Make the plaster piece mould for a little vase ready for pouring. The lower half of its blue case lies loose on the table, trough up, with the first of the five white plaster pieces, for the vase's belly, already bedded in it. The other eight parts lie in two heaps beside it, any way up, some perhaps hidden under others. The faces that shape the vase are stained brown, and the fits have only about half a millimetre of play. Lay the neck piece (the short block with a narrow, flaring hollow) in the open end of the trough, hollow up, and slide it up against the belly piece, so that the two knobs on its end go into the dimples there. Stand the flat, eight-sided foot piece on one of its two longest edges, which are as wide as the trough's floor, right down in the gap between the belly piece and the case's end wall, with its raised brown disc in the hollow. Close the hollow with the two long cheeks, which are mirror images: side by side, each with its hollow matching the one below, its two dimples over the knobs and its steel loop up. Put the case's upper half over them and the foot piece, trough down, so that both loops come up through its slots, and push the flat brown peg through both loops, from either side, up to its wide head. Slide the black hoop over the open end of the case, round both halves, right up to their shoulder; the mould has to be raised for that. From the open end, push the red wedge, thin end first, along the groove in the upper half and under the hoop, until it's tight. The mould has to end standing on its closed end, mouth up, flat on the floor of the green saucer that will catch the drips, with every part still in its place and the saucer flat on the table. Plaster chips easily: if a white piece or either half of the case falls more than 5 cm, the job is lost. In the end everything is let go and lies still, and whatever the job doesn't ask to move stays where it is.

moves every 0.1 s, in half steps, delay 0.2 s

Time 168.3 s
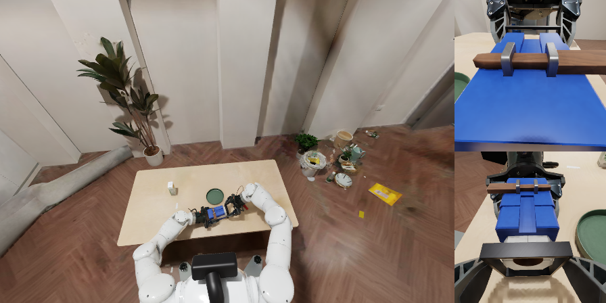C547 R501798393431570482475500597068e563712339 L486807389590536524526500403065e407741309

R492502496
R494502498
R496502502
R498502504
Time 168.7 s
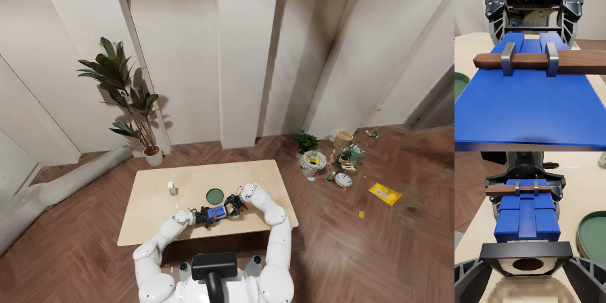C547 R499798393431570482475500597068e562712339 L486807389590536524526500403065e407741309

R498502504
R498500504
R498500504
R498498504
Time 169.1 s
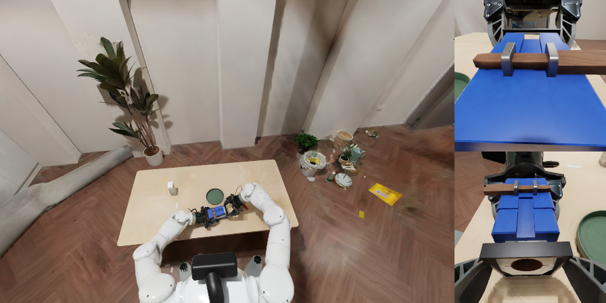C547 R499799393431570482475501597068e561712339 L486807390590536524526500403065e407741309

R496496502
R494492500
R494490498
R496492498502500498490
